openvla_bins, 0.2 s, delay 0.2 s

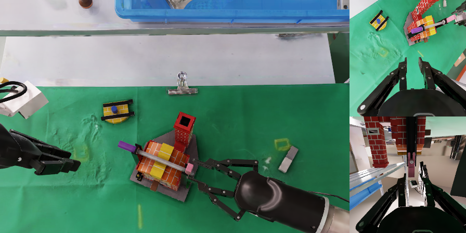R 40 106 724, -93 -32 20, -37 88 -31, 31. L -199 84 707, 51 26 82, 69 45 -57, 29. Camera 891, 0 -33 -94

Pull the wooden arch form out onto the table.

138 126 128 181 153 104 82 138 136 134 154 153 117 78
